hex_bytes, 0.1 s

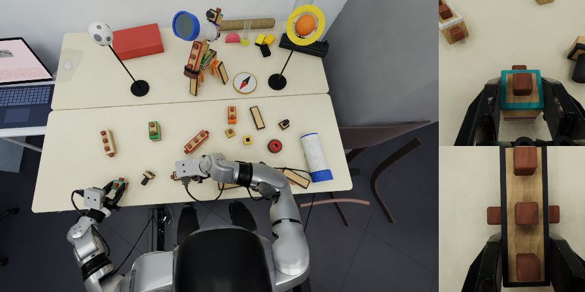R -93 681 86, -50 86 -10, -17 2 99, 31. L -346 662 47, 22 49 84, 97 0 -25, 31. Camera 703, 0 96 27, 100 0 0

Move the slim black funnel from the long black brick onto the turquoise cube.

7F780281380A7FB805C1B800800800800800800C1E
